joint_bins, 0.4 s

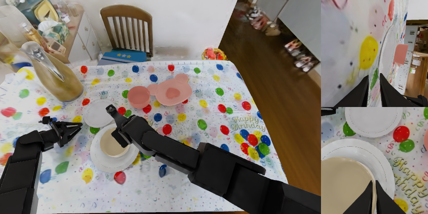R joints -19 -2 66 -86 -19 -19 64, 421 166 71, 29 42 -86, 75 -66 -7, 4. L joints -4 -24 20 64 87 -10 -67, 462 380 20, 62 -62 -47, 33 -34 88, 17. Torso joints 40. Base. Camera 219 23 605, 51 0 -86, 1 -100 0

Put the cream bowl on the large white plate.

128 128 128 138 127 131 121 107 128 128 128 128 128 128 128 48 128 128 128 128
